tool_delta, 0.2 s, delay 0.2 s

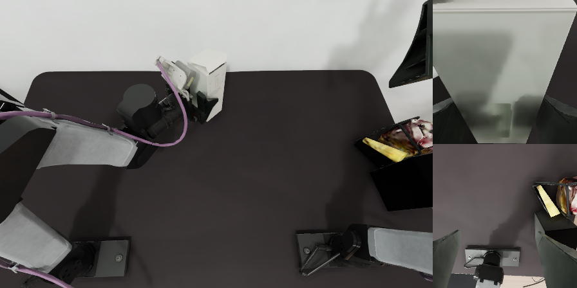R 346 255 230, -4 90 44, 100 2 4, 87. L -21 444 341, 68 5 73, 73 -3 -68, 68. Camera 557, 2 92 39, 100 -2 0

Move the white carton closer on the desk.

R500500500 L478501506495502503495
